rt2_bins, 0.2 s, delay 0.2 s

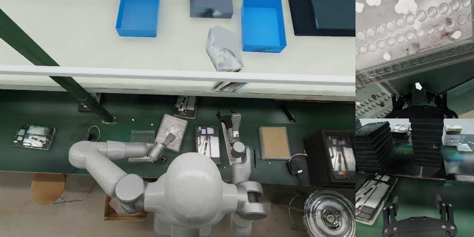R 459 -217 198, 95 15 -29, 16 -99 1, 71. L 197 168 17, 0 0 -100, -50 -86 0, 21. Camera 61 46 1282, 30 2 -95, 4 -100 -1

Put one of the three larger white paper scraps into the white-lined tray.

0 128 128 128 128 128 128 0 128 128 127 128 128 128 176
